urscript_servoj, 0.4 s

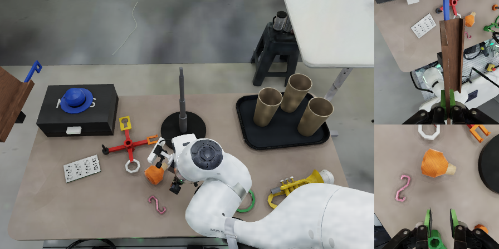R joints 20 -8 32 -138 -1 150 -8, 347 20 126, 24 21 -95, 87 -48 12, 33. L joints 30 13 -8 -55 -19 43 21, 435 502 471, -30 -39 -87, -9 -90 44, 6. Camera -1 -8 982, 54 0 -84, -2 -100 -1
servoj([0.3458, -0.1366, 0.5605, -2.4141, -0.0171, 2.6125, -0.1316]) # right
rq_move(158) # right
servoj([0.5239, 0.2228, -0.1474, -0.9512, -0.3269, 0.7521, 0.3651]) # left
rq_move(237) # left

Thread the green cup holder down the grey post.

servoj([0.5335, -0.3082, 0.3273, -2.6621, 0.4015, 2.7424, -0.7103]) # right
rq_move(156) # right
rq_move(255) # left
